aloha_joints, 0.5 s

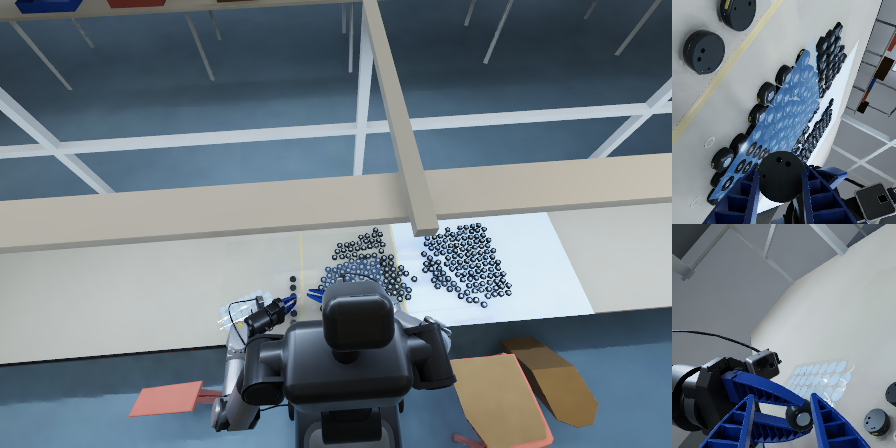R joints -19 -23 51 -71 22 -43 -5, 294 114 141, 29 96 6, 65 -15 -74, 36. L joints 23 28 6 -106 -84 -56 -112, 280 187 99, 54 -71 -45, 55 -10 83, 25. Camera -95 21 1420, 49 -3 -87, -8 -100 -1
[0.395, 0.495, 0.100, -1.844, -1.465, -0.984, -1.962, 0.24, -0.324, -0.409, 0.891, -1.241, 0.380, -0.743, -0.082, 0.35]

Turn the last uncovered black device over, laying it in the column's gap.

[0.383, 0.534, 0.040, -1.900, -1.704, -0.910, -1.818, 0.14, -0.305, -0.514, 0.898, -1.367, 0.388, -0.690, -0.040, 0.36]
